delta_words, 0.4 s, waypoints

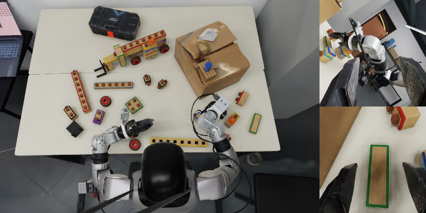R 263 980 327, 51 65 56, 72 3 -70, 55. L -46 864 224, 93 -25 26, -7 -83 -55, 46. Camera 1034, -1 95 32, 100 1 0

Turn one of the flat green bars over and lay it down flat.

R right 3 down 12 away 5 tipnear 4 cw 4 tipleft 2 open 1 L down 1 away 1 tipaway 0 open 1
